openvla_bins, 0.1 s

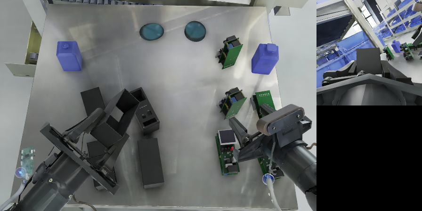R 189 25 675, -37 -54 76, -91 37 -18, 57. L -84 37 563, 61 -73 32, 65 69 33, 41. Camera 712, 2 -41 -91

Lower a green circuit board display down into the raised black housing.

126 125 134 129 128 129 166 128 128 128 128 128 128 0
